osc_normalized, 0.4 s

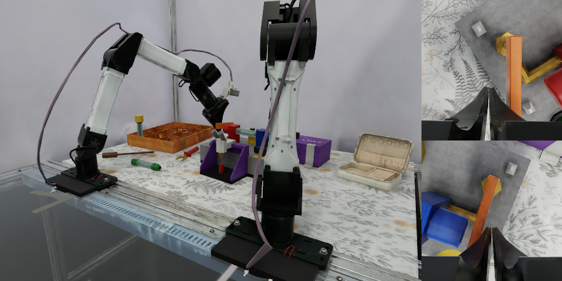R 396 -167 134, 64 16 -75, 24 -97 -1, 3. L 446 100 111, 46 -43 -78, -65 -76 4, 3. Camera -482 -471 350, 81 53 -26, 55 -84 -1

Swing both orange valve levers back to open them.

[-0.009, 0.030, 0.003, -0.011, -0.005, -0.118, 0.94, -0.064, -0.068, 0.000, -0.004, 0.007, 0.317, 0.98]
